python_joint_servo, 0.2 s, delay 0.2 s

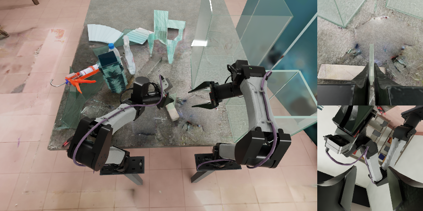R joints -8 72 71 -87 -57 56, 191 -98 291, 13 82 -55, -86 -18 -48, 53. L joints -25 76 36 16 42 14, 276 -22 156, 32 -90 -31, -94 -35 5, 5. Camera -169 43 868, 50 0 -87, -4 -100 -2
right.servo_j([-0.147, 1.264, 1.235, -1.527, -0.988, 0.978])
right.gripper.move(0.053)
left.servo_j([-0.444, 1.333, 0.632, 0.275, 0.738, 0.239])
left.gripper.move(0.005)

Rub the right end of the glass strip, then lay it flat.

right.servo_j([-0.158, 1.247, 1.244, -1.539, -0.953, 0.958])
right.gripper.move(0.054)
left.servo_j([-0.448, 1.376, 0.597, 0.411, 0.771, 0.246])
left.gripper.move(0.000)
